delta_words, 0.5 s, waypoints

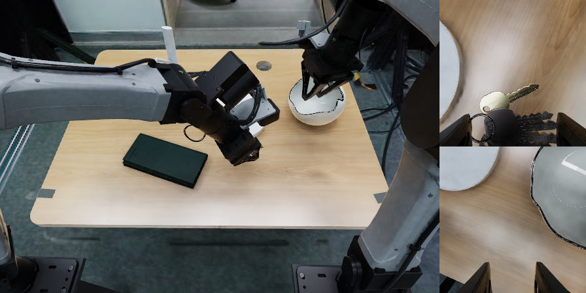R 193 404 410, -18 98 -2, 91 18 36, 35. L 50 475 323, 48 85 19, 43 -5 -90, 63. Camera 556, -1 83 56, 100 2 0

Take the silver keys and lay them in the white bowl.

R left 34 up 8 near 51 tipnear 8 cw 6 tipleft 23 close 1 L right 20 up 44 near 7 tipaway 9 cw 10 tipright 24 close 3
